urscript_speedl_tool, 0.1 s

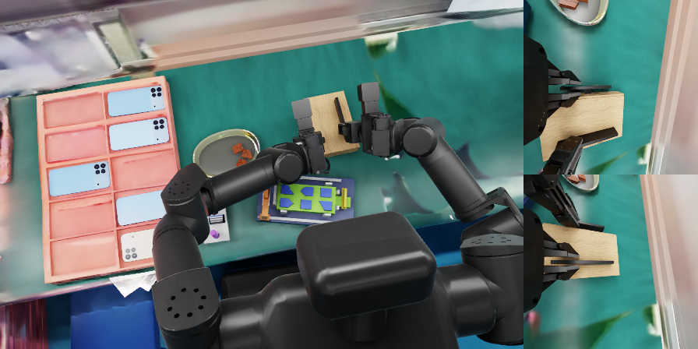R 243 1107 433, -24 87 43, 96 16 20, 17. L 131 1132 408, 4 87 49, 97 -15 18, 17. Camera 1175, 0 97 26, 100 0 0

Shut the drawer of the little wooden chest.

speedl(in_tool([0.027, -0.008, -0.059, 0.00, 0.00, 0.00]), a=5) # right
rq_move(194) # right
speedl(in_tool([0.023, 0.015, -0.074, -0.01, -0.02, 0.00]), a=5) # left
rq_move(197) # left
